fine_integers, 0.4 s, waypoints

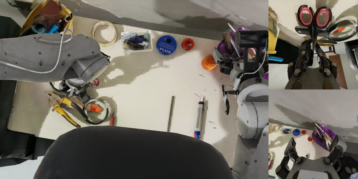R 462 -237 220, 81 14 -57, 16 -99 -1, 121. L 306 211 67, -22 27 -94, -64 -76 -7, 9. Camera 183 -1 1047, 16 2 -99, 14 -99 0
46230,-23667,21967,-27082,-2132,-14110,12060,30594,21069,6658,-27503,9855,4435,939

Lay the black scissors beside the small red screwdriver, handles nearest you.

46230,-23667,21967,-27082,-2132,-14110,12060,30772,20887,10700,-27541,9839,4370,0
